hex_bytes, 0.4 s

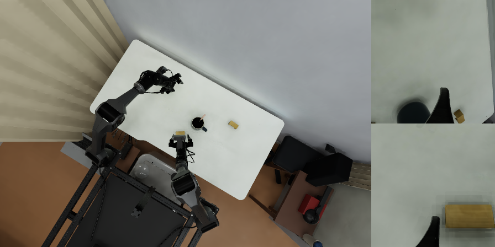R -27 1134 28, -3 73 68, 100 2 2, 84. L -45 998 312, 48 87 11, 71 -46 53, 59. Camera 1189, 0 100 10, 100 0 0

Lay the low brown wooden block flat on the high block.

7F98038057FC8087FB264800800800800800800657
